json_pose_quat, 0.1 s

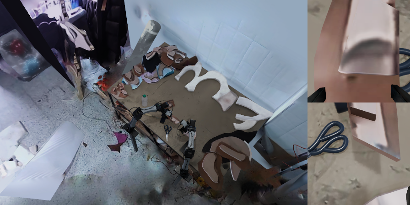R 369 -85 197, 2 65 -76, 100 -4 -1, 98. L 390 116 155, 18 -63 -76, -98 -21 -7, 59. Camera -509 -392 2525, 35 29 -89, 64 -77 0
{"right": {"position": [0.369, -0.085, 0.197], "rotation": [0.244, -0.676, -0.649, -0.250], "gripper": 0.098}, "left": {"position": [0.390, 0.116, 0.155], "rotation": [0.195, 0.721, -0.599, 0.290], "gripper": 0.059}}

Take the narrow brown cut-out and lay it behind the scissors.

{"right": {"rotation": [0.244, -0.677, -0.649, -0.249]}, "left": {"position": [0.372, 0.107, 0.154], "rotation": [0.216, 0.708, -0.613, 0.275], "gripper": 0.054}}
